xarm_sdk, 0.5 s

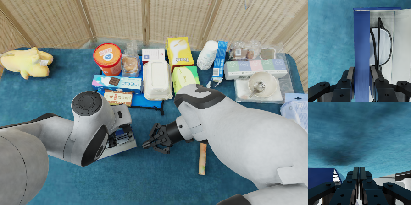R 376 37 55, -38 76 -52, -90 -44 1, 1. L 396 177 71, 0 0 -100, -90 -44 0, 17. Camera 241 9 840, 37 3 -93, 12 -99 2
right.set_servo_cartesian([375.9, 37.4, 54.7, 179.0, 58.4, -65.0])
right.set_gripper_position(13)
left.set_servo_cartesian([395.6, 176.6, 70.7, 179.9, -0.1, -63.9])
left.set_gripper_position(167)

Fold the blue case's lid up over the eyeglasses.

right.set_servo_cartesian([395.5, -8.4, 108.3, 180.2, 46.5, -63.6])
right.set_gripper_position(0)
left.set_servo_cartesian([395.1, 177.0, 50.4, 179.9, -0.1, -63.8])
left.set_gripper_position(1)
